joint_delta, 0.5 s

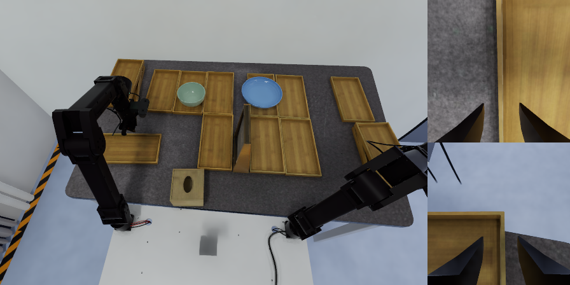R joints -62 99 67 -18 15 18, 172 -718 112, 5 -67 -74, -100 -8 0, 31. L joints 4 111 88 -66 0 93, 368 331 72, -1 1 -100, -100 -3 1, 31. Camera -135 -31 834, 50 3 -86, 4 -100 -1

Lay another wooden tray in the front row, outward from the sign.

R501500497496503501501 L499505482523501499501
